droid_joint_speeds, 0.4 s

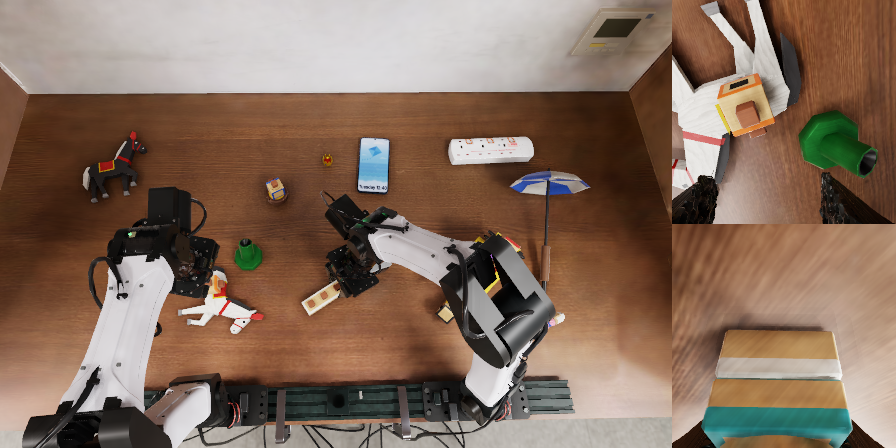R joints 37 110 65 -44 -22 95, 228 8 15, -21 32 -93, -84 -54 0, 31. L joints 3 74 54 -61 1 -75, 235 263 119, 16 0 -99, 97 -20 15, 50. Camera 14 29 860, 39 -2 -92, -2 -100 1

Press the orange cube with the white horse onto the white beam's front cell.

[0.00, 0.00, 0.00, 0.00, 0.00, 0.00, 1.00, 0.00, 0.05, -0.12, 0.16, -0.01, -0.44, 0.46]
